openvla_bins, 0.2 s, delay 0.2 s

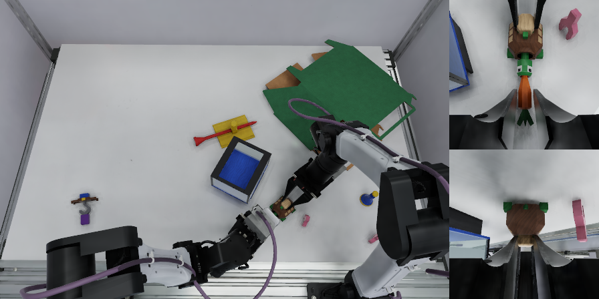R 170 131 833, -33 61 72, 63 71 -31, 20. L 90 199 823, 68 -37 63, 66 69 -31, 16. Camera 860, 0 -42 -91

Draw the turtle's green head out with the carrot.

128 128 128 128 128 128 0 128 128 129 128 128 128 0
